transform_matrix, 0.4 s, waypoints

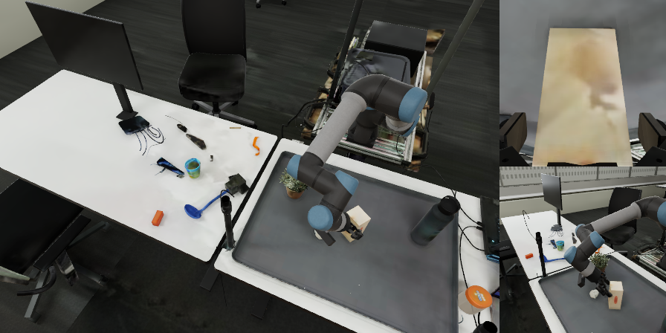R 620 47 111, -57 39 -73, -57 -82 0, 85. Camera 1311 -62 1138, -59 -26 -77, -41 91 0
matrix: 0.598 -0.567 -0.567 0.620 -0.411 -0.824 0.390 0.047 -0.688 0.000 -0.726 0.111; gripper: 0.085

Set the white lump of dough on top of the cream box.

matrix: 0.865 -0.142 -0.482 0.663 -0.120 -0.990 0.077 -0.013 -0.488 -0.009 -0.873 0.097; gripper: 0.077
